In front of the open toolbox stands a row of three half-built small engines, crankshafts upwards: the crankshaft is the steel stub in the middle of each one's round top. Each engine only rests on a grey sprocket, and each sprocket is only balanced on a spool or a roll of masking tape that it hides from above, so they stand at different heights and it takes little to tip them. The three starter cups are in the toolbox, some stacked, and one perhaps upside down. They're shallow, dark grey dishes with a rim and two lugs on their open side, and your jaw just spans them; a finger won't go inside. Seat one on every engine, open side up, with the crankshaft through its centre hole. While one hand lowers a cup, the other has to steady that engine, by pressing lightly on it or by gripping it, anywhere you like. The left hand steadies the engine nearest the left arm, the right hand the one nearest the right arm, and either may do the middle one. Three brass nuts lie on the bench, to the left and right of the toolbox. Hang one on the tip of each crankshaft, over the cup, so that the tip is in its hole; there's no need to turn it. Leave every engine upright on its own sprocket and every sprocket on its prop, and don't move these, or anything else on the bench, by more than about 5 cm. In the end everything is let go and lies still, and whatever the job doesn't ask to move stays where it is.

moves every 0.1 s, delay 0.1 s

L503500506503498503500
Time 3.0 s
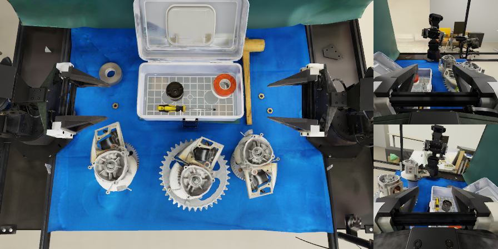C578 R548628288400502502502481598063 L462623286600495497497500400062

L506499511506496505500
L511497519511493509500
L515495524514492512500
L517495527515492515500
L517495528515493516500
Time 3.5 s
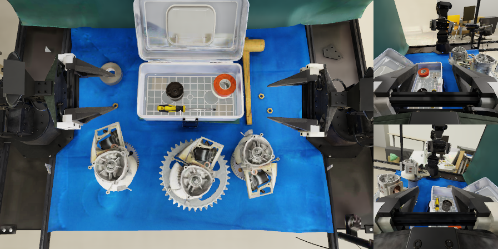C578 R548628288400502502502481598063 L466625293599509506505511401062

L517495528515494516500
L517496527514496517500
L518499526511498518500
L518501524508499518500
L518505521507500519500
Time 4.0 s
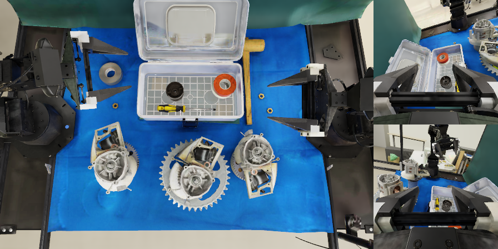C578 R548628288400502502502481598063 L473626305592534518505535406062

L517506518507501519500
L516510516508503520500
L515511515508504519500
L514512511507506519500
L513513508505507519500
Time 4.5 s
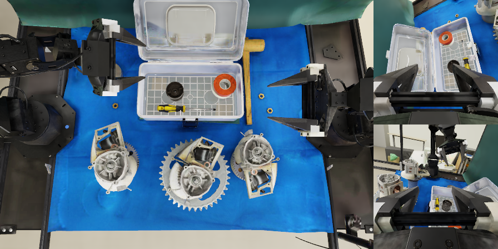C578 R548628288400502502502481598063 L480634313577561520490543410062

L511516506504508520500
L511516505504509519500
L510515503504510518500
L510515501503511518500
L509514500502512518500
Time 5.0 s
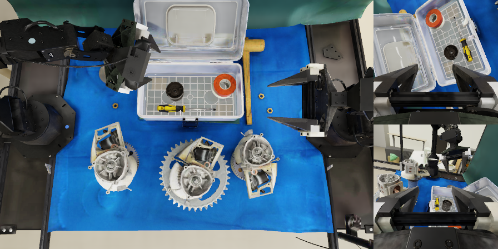C578 R548628288400502502502481598063 L484645316556582515464540416062

L508516499501512518500
L508515498501512517500
L508515497500512517500
L509514497500513517500
L510513496500514517500
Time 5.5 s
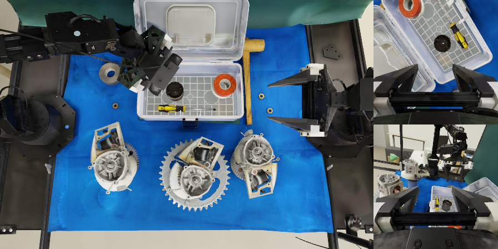C578 R548628288400502502502481598063 L487657317530595508440525424062

L510514495499515516500
L510514493498515516500
L510514493497514514500
L510515494497513513500
L510515495498509507500
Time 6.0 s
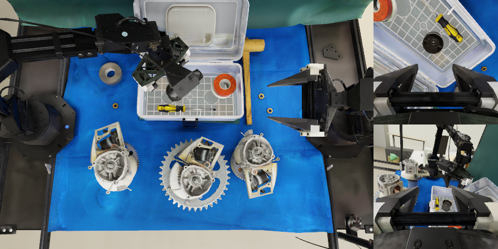C578 R548628288400502502502481598063 L490668317503600500423503437062

L510512493500505501500
L508509494500503499500
L509505494501503497500
L506501495501502497500
L504499494501502498500
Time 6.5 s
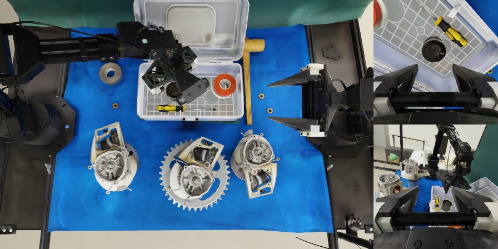C578 R548628288400502502502481598063 L492677317498600499420498440062

L502500494
L502500494
L502500494
L502500494
L502499494
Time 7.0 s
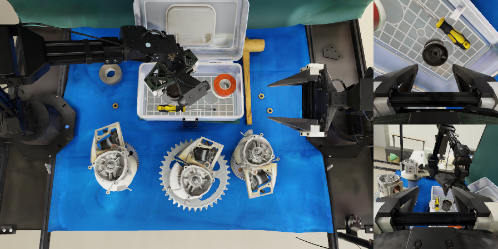C578 R548628288400502502502481598063 L493680317498600500420498440062

L501496494
L501493494500502498500
L502492494500502498500
L501492493
L501492494
L502492494
L502492494
L501491494
L502491495
L501491494
L502491494
L502491494
L502491494
L501491495
L502491495
L504495490
L505499488
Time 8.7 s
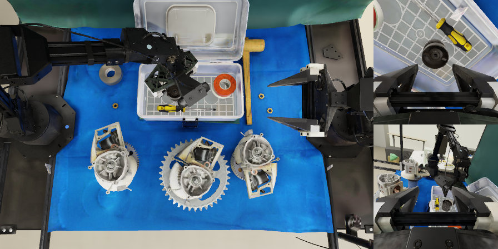C578 R548628288400502502502481598063 L493682317498600500420498440062

L505501486
L504497488
L503497491
L502498493
L502500494
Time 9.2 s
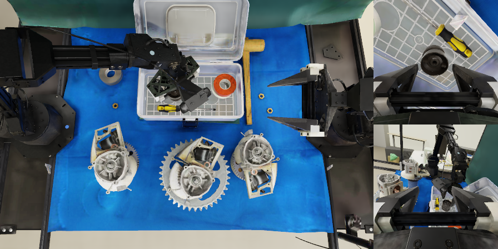C578 R548628288400502502502481598063 L494686315498600500420498441062

L501500494
L502500494
L502498493
L502495493
L502492494
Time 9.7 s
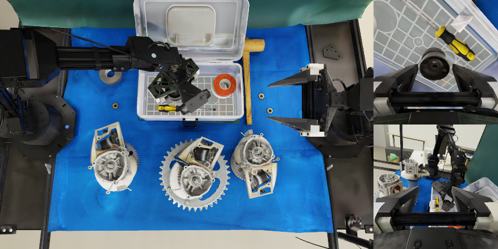C578 R548628288400502502502481598063 L494689315498600500420498441062

L501491494
L502491493
L501492494
L501491494
L501491494
L501491494
L502491493
L503490494
L502491496
L501492495
L502491497
L501491497
L501491497
L502490496
L502490496
L502491496
L502491496
L502491496
L502491496
L502491496
L503490498
L504488499
L504488500
L506486501
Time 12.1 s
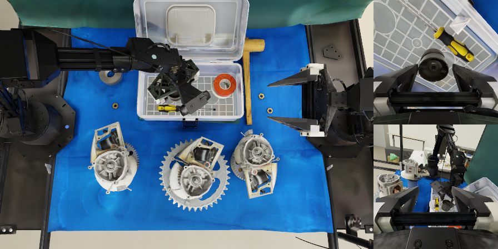C578 R548628288400502502502481598063 L494689314497600499419497441062

L505488501
L505489501
L505490500
L504491501
L503491501500501498460
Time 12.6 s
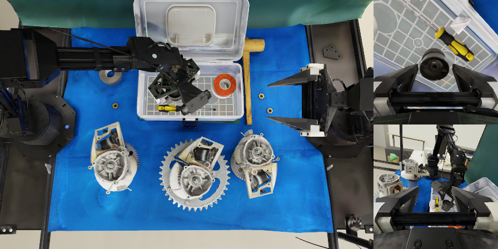C578 R548628288400502502502481598063 L494688314497600500419498441062

L504490501500501497460
L503490501500501498460
L503491501500501498460
L504490501500501497460
L503484500
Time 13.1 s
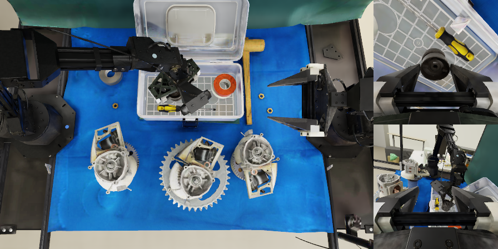C578 R548628288400502502502481598063 L494688314497600499419498441054

L504478500
R498495500500500502500 L503464500
R496492502500500503500 L503451498500501497490
R495492501500500503500 L504450499501500496490
R485489506500500504500 L502450494501501496490
R475488510500499504500 L502448491501501495490
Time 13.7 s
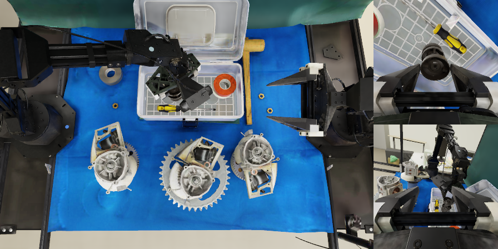C578 R547627288400500502502481598063 L494679314496600499419496441054

R470489512501499503500 L502446487501502495490
R467490513501496502500 L500446482501503496490
R464492511499493501500 L499447479500503497490
R462493514498492501500 L498446477500503497490
R475493509499495501500 L498460484500502497490
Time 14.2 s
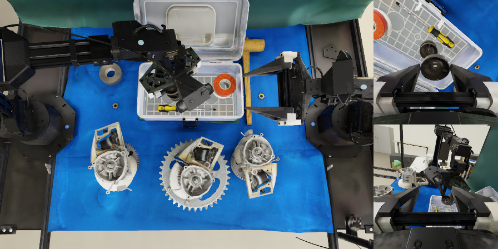C578 R533625294400498496497484599063 L493662308496600499418496443054

R478495508498493500500 L498460483501503497490
R476494508497491500500 L497455481501503497490
R472494512496489499500 L496449477501504497490
R481494509498493500500 L497459482500503496490
R482494508498492499500 L497459483500503496490
